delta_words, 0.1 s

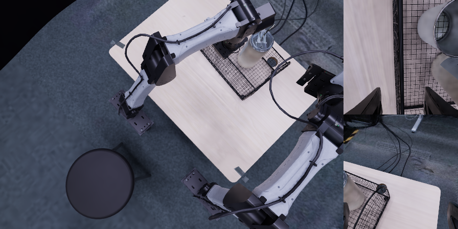R 447 584 217, 40 55 73, 88 1 -48, 97. L 192 728 367, 2 99 16, 79 -11 61, 42. Camera 913, 0 99 17, 100 0 0

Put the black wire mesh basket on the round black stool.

R right 1 down 2 away 1 tipaway 0 open 1 L right 4 down 34 away 5 tipnear 3 tipleft 6 open 1
